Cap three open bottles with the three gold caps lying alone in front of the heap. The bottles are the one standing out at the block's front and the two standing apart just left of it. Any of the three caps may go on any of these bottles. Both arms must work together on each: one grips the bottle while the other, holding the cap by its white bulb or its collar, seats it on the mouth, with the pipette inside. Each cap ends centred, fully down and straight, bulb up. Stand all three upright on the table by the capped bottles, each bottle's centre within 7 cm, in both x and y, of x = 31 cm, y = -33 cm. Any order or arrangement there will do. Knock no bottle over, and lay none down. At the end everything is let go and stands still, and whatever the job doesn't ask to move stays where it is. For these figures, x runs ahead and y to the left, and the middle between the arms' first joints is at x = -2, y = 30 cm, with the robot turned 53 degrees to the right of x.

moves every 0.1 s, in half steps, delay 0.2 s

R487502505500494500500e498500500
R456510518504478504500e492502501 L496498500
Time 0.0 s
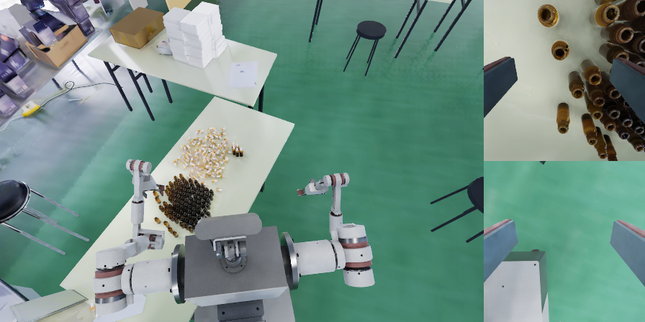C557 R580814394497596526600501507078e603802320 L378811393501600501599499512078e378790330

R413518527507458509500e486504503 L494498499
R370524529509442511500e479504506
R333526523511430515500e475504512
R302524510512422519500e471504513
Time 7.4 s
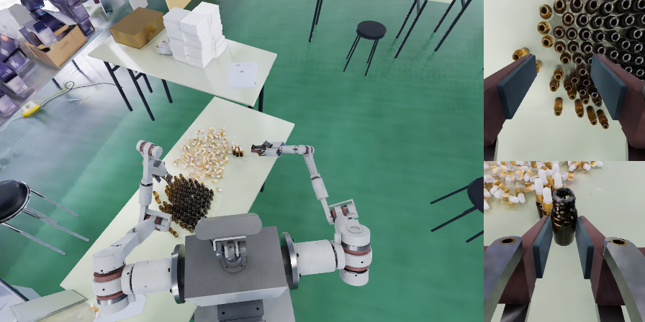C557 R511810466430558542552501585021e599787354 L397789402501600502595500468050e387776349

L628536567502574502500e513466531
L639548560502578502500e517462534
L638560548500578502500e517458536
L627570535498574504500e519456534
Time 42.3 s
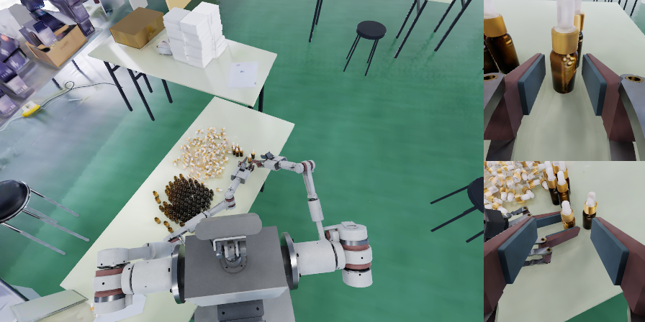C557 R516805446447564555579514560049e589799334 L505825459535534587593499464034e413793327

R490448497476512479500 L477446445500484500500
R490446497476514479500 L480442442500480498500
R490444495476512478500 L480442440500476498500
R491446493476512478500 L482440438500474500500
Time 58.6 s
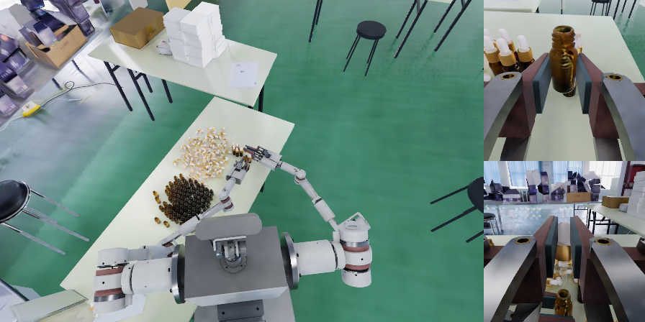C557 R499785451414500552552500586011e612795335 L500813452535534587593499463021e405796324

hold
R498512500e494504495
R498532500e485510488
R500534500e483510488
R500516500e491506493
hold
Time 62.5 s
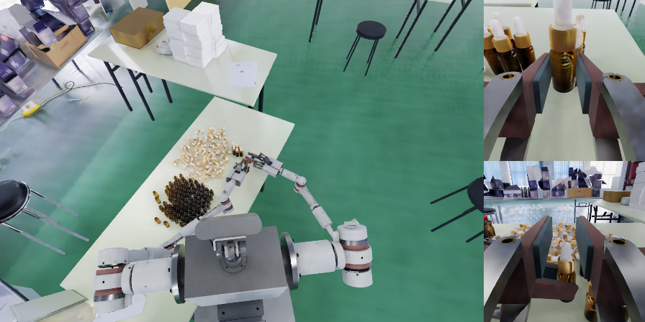C557 R502799448414500551551501586022e608799328 L499820452535534587593500463021e408798320

L498526500
L498524500
L500520500
L500512498
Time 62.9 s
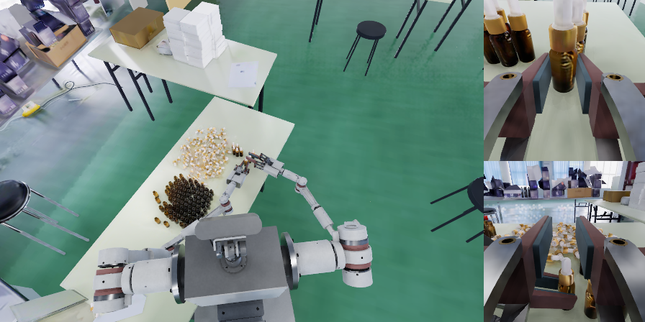C557 R502799448414500551551501586022e609799328 L499826453535534587593500463021e409798319

L500506500498500498515e491498509
L500502500498500498515e491496511
L500502500500500502511
hold
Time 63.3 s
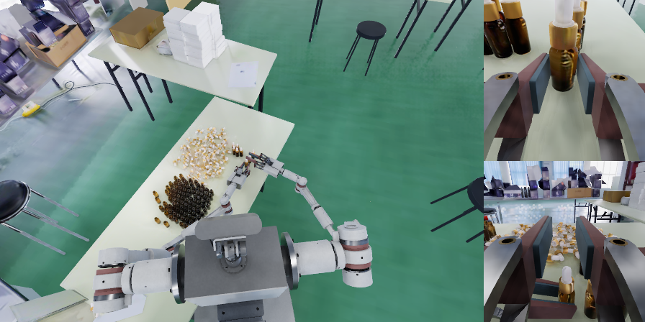C557 R502799448414500551551501586022e609799328 L500827452535534587593498463028e409798319

hold
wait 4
R509486495 L494482483
R519474488 L487466467
R528466485 L482456456
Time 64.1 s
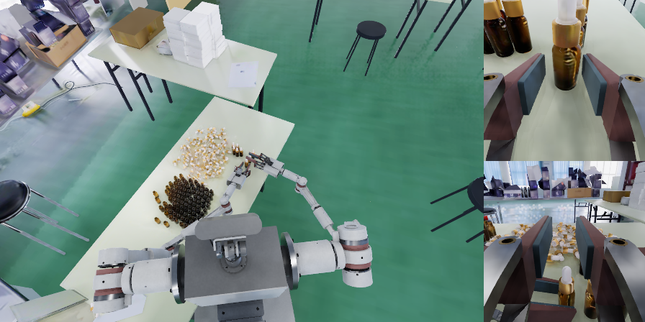C557 R503798448414500551551501586022e611798327 L499826451535535587593499463034e407799318

R532464481 L481454448
R530466483 L483458452
R525470486 L486462458e494516459
R515484493 L492480479e505512468
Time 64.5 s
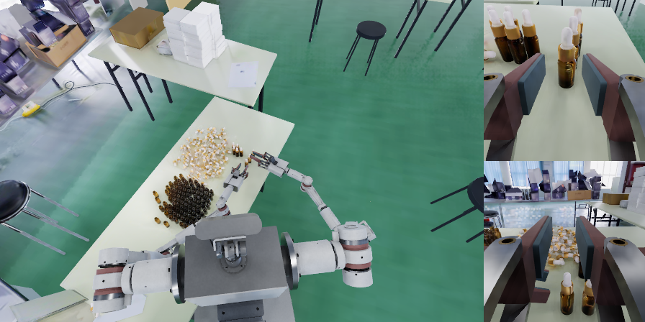C557 R508791444414500551551501586022e617797326 L496817443535534587593499463034e402801315

R504498498 L499500494
hold
hold
hold
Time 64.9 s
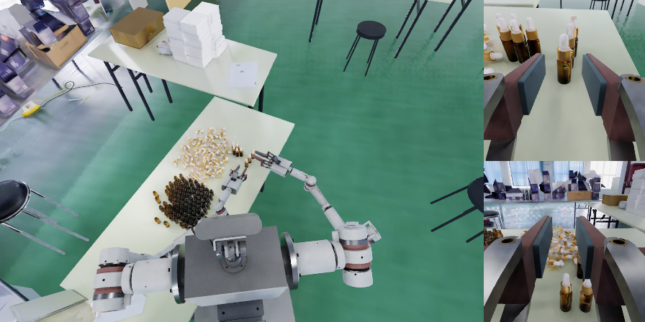C557 R511788443414500551551501586022e621795325 L494814438535535587593499463034e401802310

hold
hold
hold
hold
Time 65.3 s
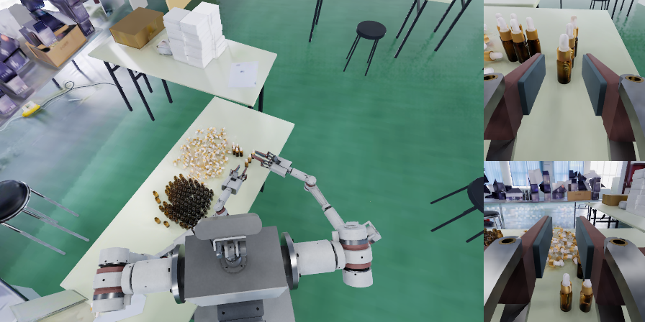C557 R511788443414500551551501586022e621795325 L494814438535535587593499463034e401802310

hold
hold
hold
hold
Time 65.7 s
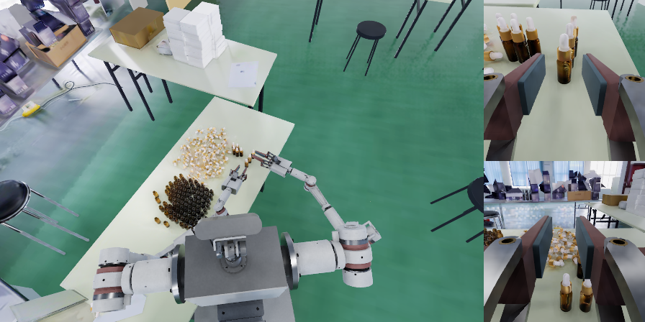C557 R511788443414500551551501586022e621795325 L494814438535535587593499463034e401802310

hold
hold
hold
hold
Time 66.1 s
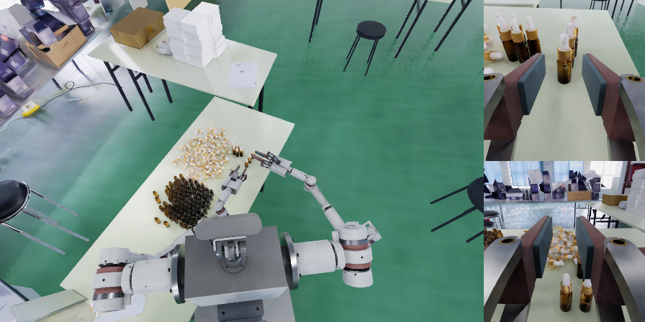C557 R511788443414500551551501586022e621795325 L494814438535535587593499463034e401802310

done
